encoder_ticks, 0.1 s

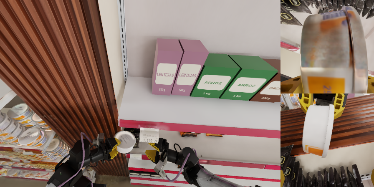R joints 44 64 17 52 -32 -79, 176 -20 228, 23 97 6, 13 -10 99, 93. L joints -24 26 29 -23 31 -90, 173 142 229, 54 -79 -30, 31 -14 94, 48. Camera -56 29 852, 71 3 -71, 6 -100 3
2550,2781,2239,2636,1679,1147,93,1779,2341,2377,1783,2395,1027,48

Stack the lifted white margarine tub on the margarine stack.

2540,2780,2232,2627,1669,1157,94,1807,2343,2397,1739,2419,1046,5
